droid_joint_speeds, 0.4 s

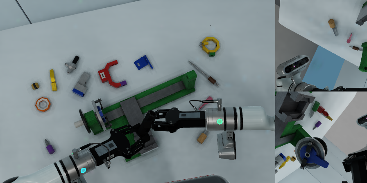R joints 3 97 -122 -74 -44 -57 -72, 264 -27 209, 28 94 -20, -58 33 75, 38. L joints -22 -85 164 74 162 -47 317, 240 7 186, 23 -95 -22, 85 31 -43, 36. Camera 112 49 1063, 26 -7 -96, -26 -97 0

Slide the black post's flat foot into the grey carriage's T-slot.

[0.01, 0.00, 0.00, 0.01, 0.01, -0.02, 0.00, 1.00, 0.00, 0.00, 0.00, -0.01, 0.00, -0.01, 0.00, 0.99]
